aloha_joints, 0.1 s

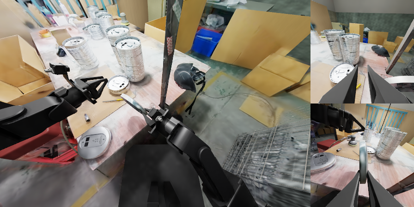R joints 12 5 36 -130 6 19 37, 365 72 143, 64 74 -20, 77 -62 18, 17. L joints 12 -79 -43 130 69 15 9, 478 240 212, 83 -55 -13, -55 -84 6, 23. Torso joints 140. Base. Camera 215 27 461, 51 1 -86, -1 -100 -1
[0.210, -1.371, -0.742, 2.267, 1.197, 0.255, 0.152, 0.23, 0.207, 0.080, 0.637, -2.266, 0.096, 0.333, 0.652, 0.17, 0.140, 0.000, 0.000, 0.000]

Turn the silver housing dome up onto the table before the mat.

[0.324, -1.301, -0.715, 2.267, 1.233, 0.299, -0.019, 0.24, 0.190, 0.100, 0.659, -2.256, 0.172, 0.348, 0.616, 0.02, 0.140, 0.000, 0.000, 0.001]
